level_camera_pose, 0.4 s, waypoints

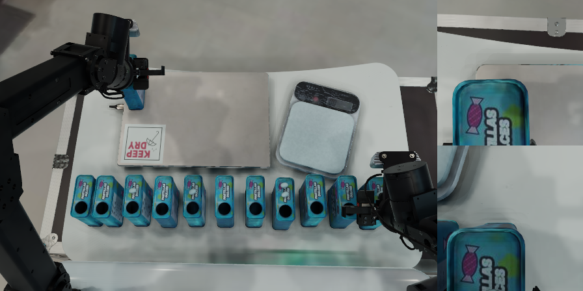R 267 788 185, 1 91 42, 100 0 -2, 44. L -216 764 448, -1 89 46, 100 1 0, 35. Camera 872, -4 93 36, 100 4 0
R567697296501591542600500498044 L446691362499589546600501500035

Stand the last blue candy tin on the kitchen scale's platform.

R570679297501591542600500498043 L461685358504589545599501489023
